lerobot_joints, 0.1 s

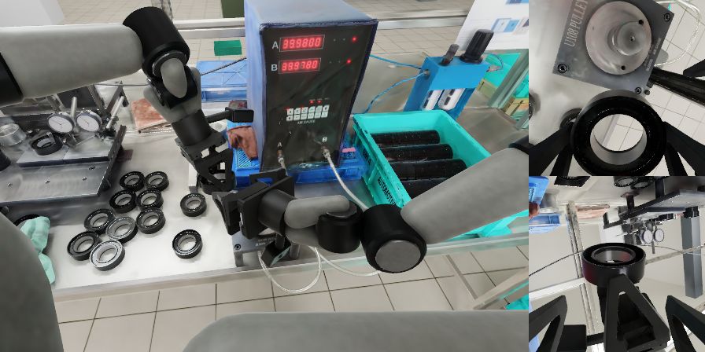R joints -83 34 -117 -125 -108 34 -42, 372 109 226, 69 66 -29, -65 75 14, 79. L joints -70 57 -62 -112 46 71 -53, 418 148 206, -18 -31 -93, -81 -49 32, 67. Torso joints 709. Base. Camera 66 62 564, 70 -1 -71, -1 -100 0
{"right_j1.pos": -82.6, "right_j2.pos": 33.9, "right_j3.pos": -116.6, "right_j4.pos": -125.4, "right_j5.pos": -108.4, "right_j6.pos": 34.2, "right_j7.pos": -42.4, "right_grip.pos": 87, "left_j1.pos": -69.8, "left_j2.pos": 57.1, "left_j3.pos": -62.2, "left_j4.pos": -112.1, "left_j5.pos": 45.5, "left_j6.pos": 70.7, "left_j7.pos": -53.5, "left_grip.pos": 74, "t1.pos": 709.1, "forward.pos": 0.0, "left.pos": 0.0, "turn_left.pos": 0.0}

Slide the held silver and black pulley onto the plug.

{"right_j1.pos": -83.7, "right_j2.pos": 41.8, "right_j3.pos": -118.7, "right_j4.pos": -128.1, "right_j5.pos": -110.6, "right_j6.pos": 33.9, "right_j7.pos": -38.1, "right_grip.pos": 89, "left_j1.pos": -70.6, "left_j2.pos": 57.1, "left_j3.pos": -63.5, "left_j4.pos": -112.0, "left_j5.pos": 46.4, "left_j6.pos": 69.5, "left_j7.pos": -50.7, "left_grip.pos": 62, "t1.pos": 709.1, "forward.pos": 0.0, "left.pos": 0.0, "turn_left.pos": 0.1}
